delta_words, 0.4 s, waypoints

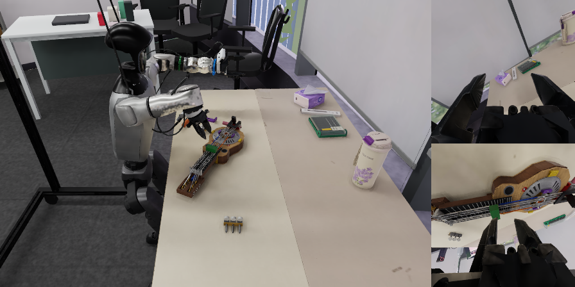R -33 652 953, 44 90 -7, 52 -19 84, 29. L 116 524 1284, 100 -1 -8, -6 51 -86, 80. Camera 768, 0 59 81, 100 0 0

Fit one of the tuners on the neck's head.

R right 30 up 22 away 8 tipaway 18 cw 9 tipright 4 close 1 L left 5 up 16 near 19 tipaway 15 cw 13 tipleft 1 open 1
